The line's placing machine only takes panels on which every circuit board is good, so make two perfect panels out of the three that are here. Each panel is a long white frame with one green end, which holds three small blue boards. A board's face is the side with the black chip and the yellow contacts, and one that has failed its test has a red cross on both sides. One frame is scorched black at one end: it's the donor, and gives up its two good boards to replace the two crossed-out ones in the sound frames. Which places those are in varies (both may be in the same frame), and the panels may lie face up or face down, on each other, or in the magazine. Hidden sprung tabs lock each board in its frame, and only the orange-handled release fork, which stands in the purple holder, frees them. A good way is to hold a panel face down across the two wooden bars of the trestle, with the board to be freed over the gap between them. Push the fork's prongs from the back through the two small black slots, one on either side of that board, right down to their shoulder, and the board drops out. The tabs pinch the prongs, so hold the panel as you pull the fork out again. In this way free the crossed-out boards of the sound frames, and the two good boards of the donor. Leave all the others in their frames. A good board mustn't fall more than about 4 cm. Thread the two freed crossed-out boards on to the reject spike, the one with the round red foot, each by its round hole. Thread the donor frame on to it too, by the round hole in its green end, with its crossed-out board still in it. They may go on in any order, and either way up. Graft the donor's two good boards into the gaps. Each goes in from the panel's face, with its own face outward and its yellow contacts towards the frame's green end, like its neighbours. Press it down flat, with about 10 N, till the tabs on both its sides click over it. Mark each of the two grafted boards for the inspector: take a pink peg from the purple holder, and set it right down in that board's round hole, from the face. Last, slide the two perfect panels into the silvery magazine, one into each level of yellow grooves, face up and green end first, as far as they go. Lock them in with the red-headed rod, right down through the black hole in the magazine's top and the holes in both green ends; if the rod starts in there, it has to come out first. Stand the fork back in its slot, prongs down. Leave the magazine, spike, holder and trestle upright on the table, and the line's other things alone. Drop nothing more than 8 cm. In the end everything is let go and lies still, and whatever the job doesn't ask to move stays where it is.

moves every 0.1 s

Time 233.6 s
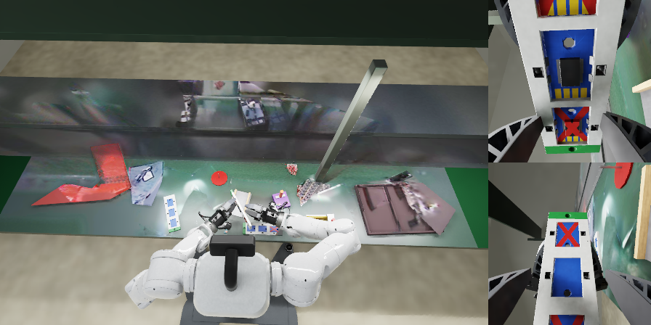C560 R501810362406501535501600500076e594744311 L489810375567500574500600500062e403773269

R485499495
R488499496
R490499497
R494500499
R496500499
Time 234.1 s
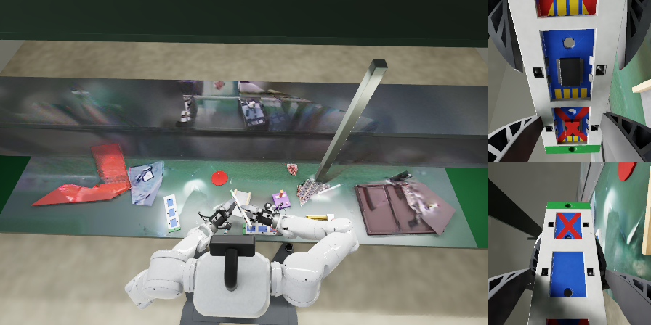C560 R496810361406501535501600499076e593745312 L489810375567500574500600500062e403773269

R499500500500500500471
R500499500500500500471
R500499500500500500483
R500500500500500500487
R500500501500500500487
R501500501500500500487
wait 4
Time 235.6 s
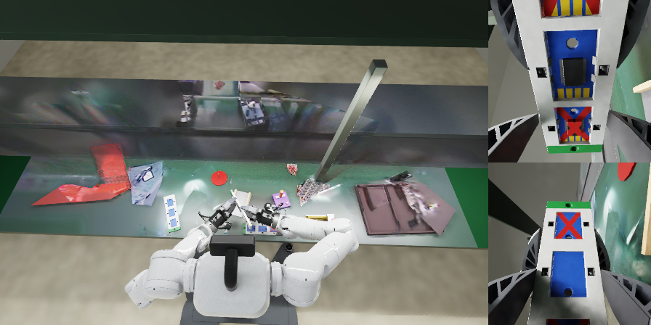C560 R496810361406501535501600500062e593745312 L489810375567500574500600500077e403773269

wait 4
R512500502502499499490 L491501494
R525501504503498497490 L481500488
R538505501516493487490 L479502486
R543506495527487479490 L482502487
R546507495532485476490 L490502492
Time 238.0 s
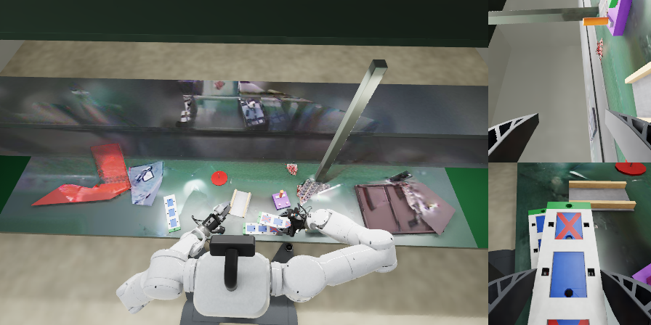C560 R546826350428567519526500596062e612720294 L481810370567500575500600500077e397768266

Le483489522
Le480486529
L502498501e482485531
L502498501e485485532
L502497501e487485532
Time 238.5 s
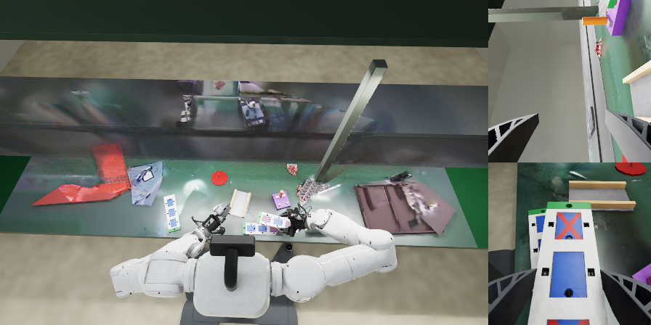C560 R546826350428567519526500597062e612720294 L481811370566500575500600499077e389762280

L502497502e490484533
L502496502e493484535
L502496502e495484535
L502496503e498484535
L502496503e501484535
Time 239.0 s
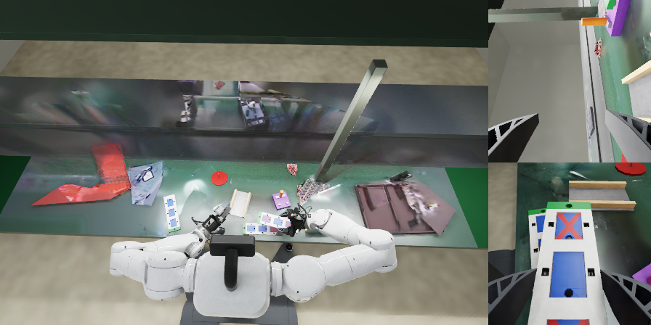C560 R546826350428567519526500597062e612720294 L481811369566501575500600499077e387754296

L502496503e503484536
L502496503e506484535
L504495503e509485535
L504496503e512485534
L504496502e514485534
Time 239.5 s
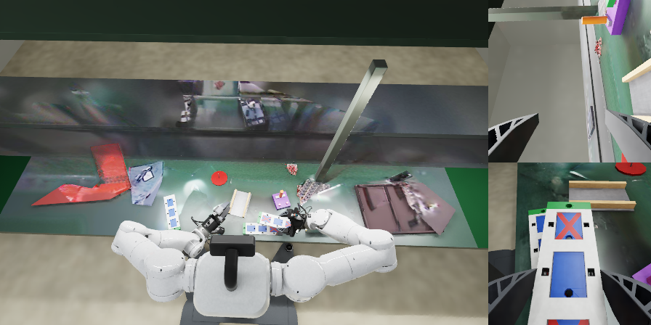C560 R546826350428567519526500597062e612720294 L481811370566500575500600499077e391747313

L504496502e516486533
L504497502e519486531
L505497501e521487530
L504497501e524488529
L504497501e525488527
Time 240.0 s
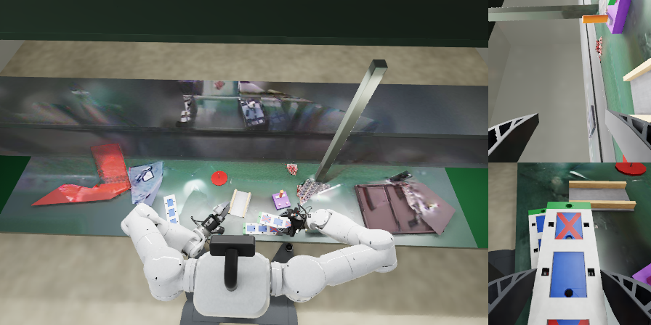C560 R546826350428567519526500597062e612720294 L480810370566500575500600500077e401741327

L505498500e527489525
L505498499e530490523
L505498499e531491522
L504499499e524493515
L505499499
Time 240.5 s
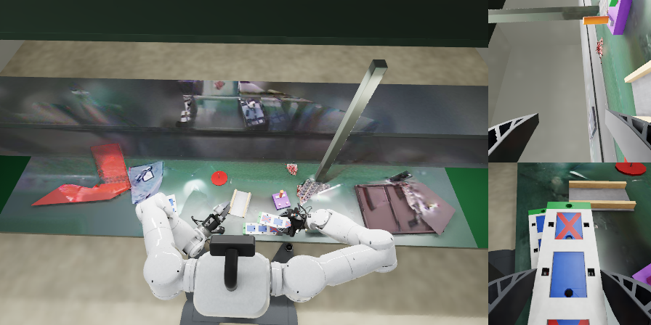C560 R546826350428567519526500597062e612720294 L481810370566500575500600500077e413737336

L502499500
hold
hold
hold
L513498504492498500460
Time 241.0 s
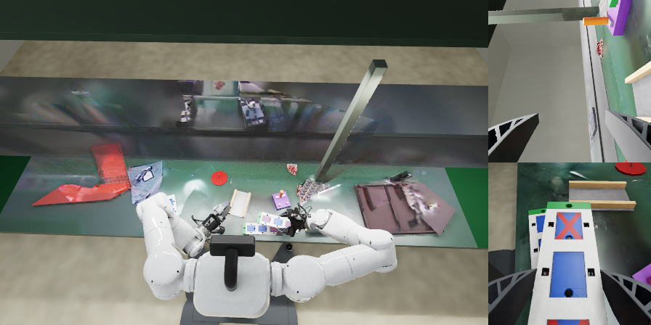C560 R546826350428567519526500597062e612720294 L482810370566502575499600498070e414735337

L525496509484496499460
L547487516473494497469e500468510
L560485521465492498488e504459512
L569478525462491496500
L573480525461492496500
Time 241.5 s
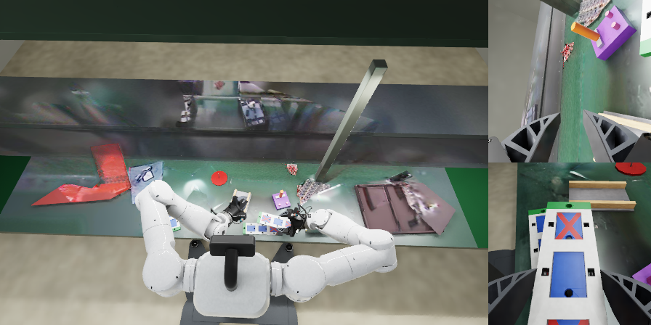C560 R546826350428567519526500597062e612720294 L507810378555548569505580440033e419721343

L575482525462492496500
L574485526462491496500
L573491525461491496500
L573493526462491497500
L562502522467492498500
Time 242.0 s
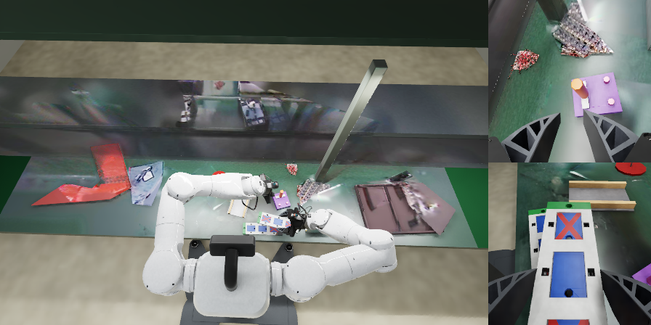C560 R546826350428567519526500597062e612720294 L541807389549583527520520404033e442715346

L553509516473493498500
L530518507484496499500
L515520502495498499500
L503516498
L501506497
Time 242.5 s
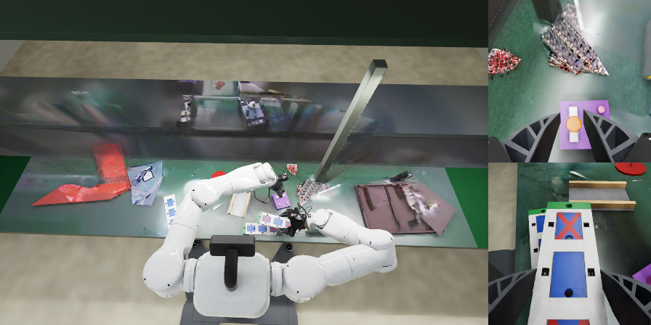C560 R546826350428567519526500597062e612720294 L552813392549586513526500403033e460723343

hold
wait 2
L499509498
L499518498499500501500
L499526497
L500527497
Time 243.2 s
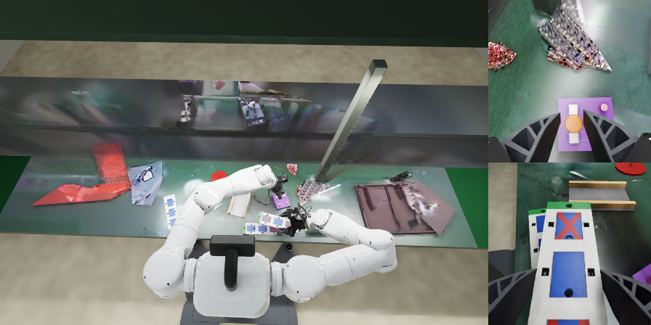C560 R546826350428567519526500597062e612720294 L552820392548587513526500403033e463727342

L500523497
L500517498
L501510498
L500507498
L500504499500501500475
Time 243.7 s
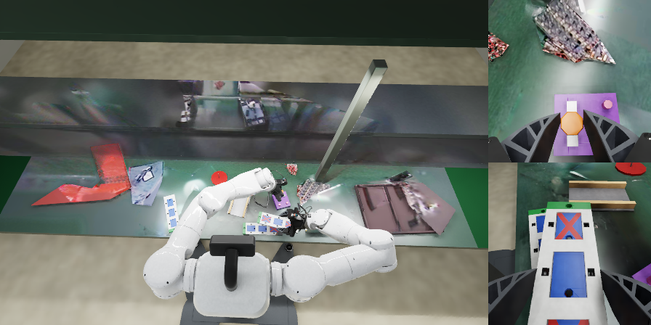C560 R546826350428567519526500597062e612720294 L552826392548587513526500403027e465731340

L500502499500501500475
L500501499500500500486
L500501499499500500491
L500501499499500500490
L500501500500500500490
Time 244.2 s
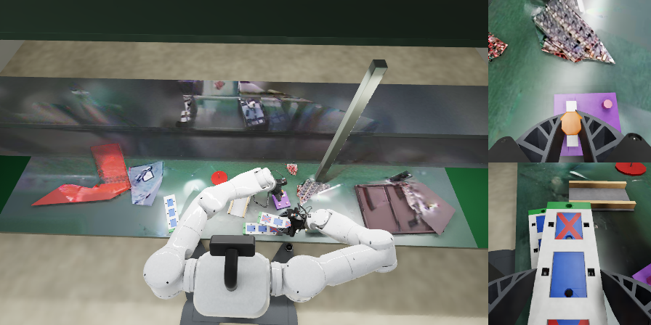C560 R546826350428567519526500597062e612720294 L552826392548587512526499403018e466732340

hold
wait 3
L500496499
L500491499
R489500504 L500486500
R478499509 L500484503
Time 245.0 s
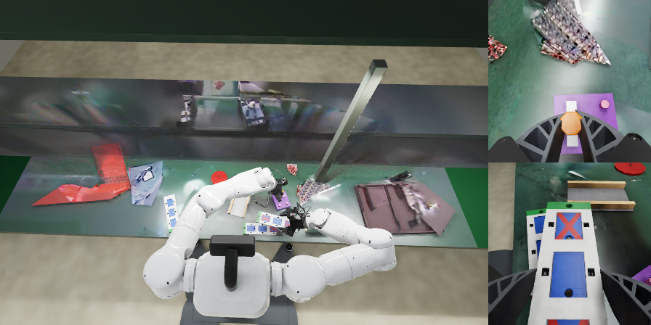C560 R544827352428567520527500596062e610720296 L552823391548587512525499403018e463729341

R458499516 L498480504
R445500520 L497476504500498500490
R437505521 L482476510500490500490
R437511522 L468479514500483500490
R447516519 L448484515500476500490
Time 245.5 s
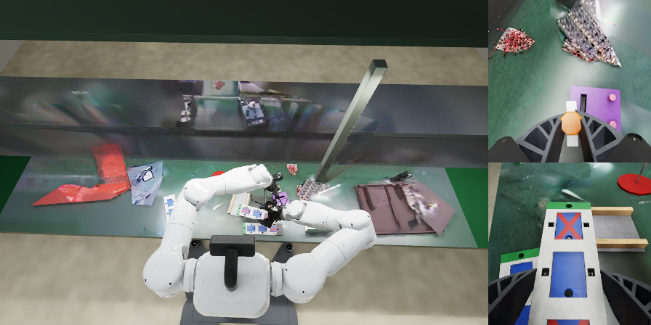C560 R517829363428567520527500596062e600725314 L543814395544587521542500409018e450724345

R456517516 L440486512500472499490
R475522509 L435491498499470499490
R487525504 L436496486499470499490
R497519501 L440501471498473500490
R499510501 L443503465499475500490
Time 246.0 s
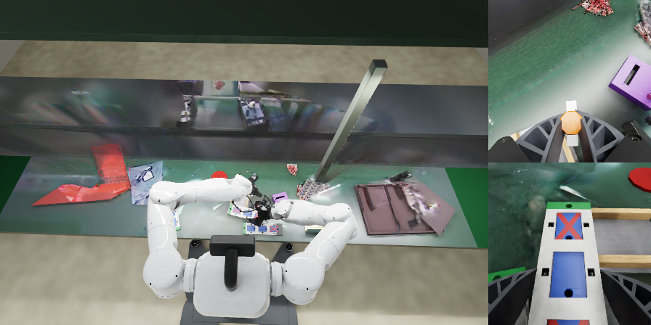C560 R507839366428567519526500597062e591733322 L511811391527587542583501444018e422727342

R500503502 L450505460499478500490e459517481
L454507458499480500490e465517480
L465509463498484499490
L472510469498488500490
L482511481499492500490
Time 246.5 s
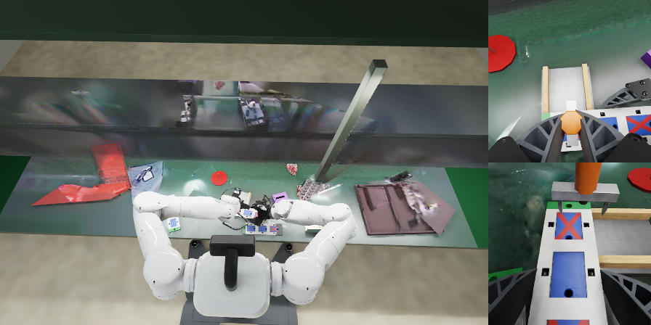C560 R507839367428567519526500597062e590733322 L492814374514587547596500471018e408733335

L490514489499496500490
L495509496
L498503499
hold
hold
L498502502
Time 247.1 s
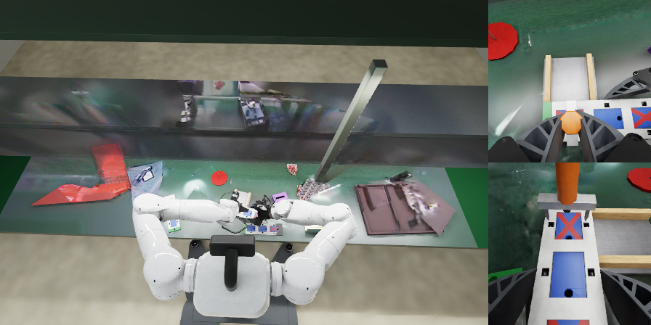C560 R507839367428566519526500597062e590733322 L490817372513587547596500474018e407735334

L497505503501500500490
L498507502
L499507500
L500505500
L501505500
